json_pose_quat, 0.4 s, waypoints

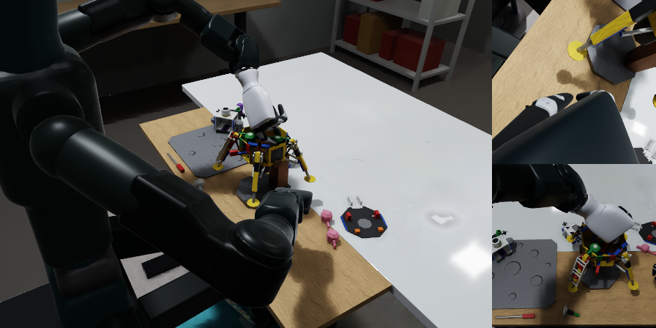R 401 -207 82, 4 59 -81, 85 40 34, 3, tips -32 70 211, -23 93 204, -28 67 143, -46 80 131, -69 90 130. L 496 -77 186, 39 -32 -87, -72 -70 -6, 27, tips 7 70 218, 1 117 214, 16 74 153, 34 84 140, 58 94 142. Camera -34 -789 747, 42 69 -58, 85 -52 -1
{"right": {"position": [0.401, -0.207, 0.082], "rotation": [0.133, -0.469, -0.826, -0.282], "gripper": 0.003, "thumb": [-0.032, 0.070, 0.211], "index": [-0.023, 0.093, 0.204], "middle": [-0.028, 0.067, 0.143], "ring": [-0.046, 0.080, 0.131], "little": [-0.069, 0.090, 0.130]}, "left": {"position": [0.496, -0.077, 0.186], "rotation": [0.071, 0.886, -0.384, 0.249], "gripper": 0.027, "thumb": [0.007, 0.070, 0.218], "index": [0.001, 0.117, 0.214], "middle": [0.016, 0.074, 0.153], "ring": [0.034, 0.084, 0.140], "little": [0.058, 0.094, 0.142]}}

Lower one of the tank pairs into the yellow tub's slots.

{"right": {"position": [0.413, -0.209, 0.079], "rotation": [0.127, -0.479, -0.828, -0.263], "gripper": 0.040, "thumb": [-0.031, 0.063, 0.213], "index": [-0.023, 0.097, 0.206]}, "left": {"gripper": 0.041}}
